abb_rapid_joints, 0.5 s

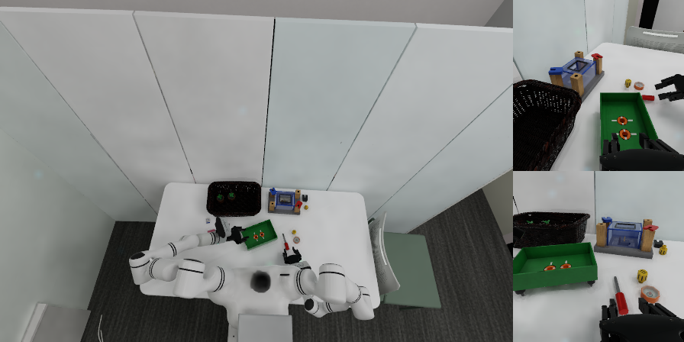R joints -6 96 -7 84 -83 -65 -53, 214 -158 41, 84 23 -50, 27 -96 0, 35. L joints -12 -76 -36 -101 -102 16 246, 273 78 112, 32 -71 -62, -91 -41 -1, 32. Camera -141 22 1462, 50 1 -86, 3 -100 1
T_ROB_R: MoveAbsJ [-6.2,96.1,-7.4,84.4,-83.4,-65.2,-53.0], vmax, fine, tool0;
T_ROB_R: g_MoveTo 34.7;
T_ROB_L: MoveAbsJ [-11.5,-75.7,-36.4,-100.8,-101.7,16.4,246.4], vmax, fine, tool0;
T_ROB_L: g_MoveTo 31.6;

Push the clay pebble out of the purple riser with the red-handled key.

T_ROB_R: MoveAbsJ [-3.9,98.9,-5.8,80.1,-81.8,-63.1,-51.4], vmax, fine, tool0;
T_ROB_R: g_MoveTo 33.8;
T_ROB_L: g_MoveTo 31.1;
